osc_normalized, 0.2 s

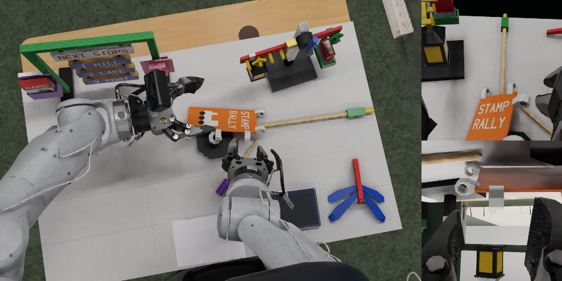R 379 -79 84, 60 -16 -79, 24 97 -2, 44. L 459 -7 202, 3 -100 -9, -100 -4 4, 82. Camera 225 27 1186, 17 -3 -99, -17 -98 0

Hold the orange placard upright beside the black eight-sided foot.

[0.069, -0.019, -0.039, -0.002, -0.016, 0.008, 0.40, 0.000, 0.000, 0.000, 0.000, 0.000, 0.000, -0.34]
